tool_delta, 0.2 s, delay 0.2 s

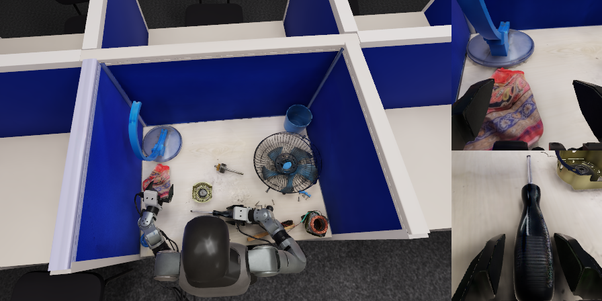R 7 1092 110, -86 51 8, 9 1 100, 50. L -270 1005 223, 18 29 94, 98 -3 -18, 82. Camera 1101, 0 94 35, 100 0 0

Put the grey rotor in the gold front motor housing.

R501499501501500500501 L500500500500500500501
